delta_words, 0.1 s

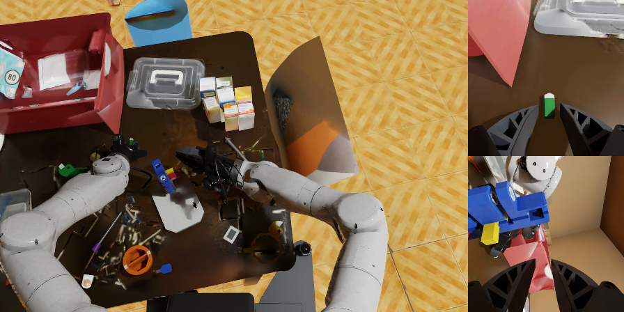R -165 1009 425, -94 0 33, 8 -97 22, 19. L -375 1181 531, -4 70 71, 100 0 5, 34. Camera 1194, -1 92 38, 100 1 0

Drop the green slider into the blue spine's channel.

R right 0 close 1 L down 3 away 1 tipaway 0 close 34
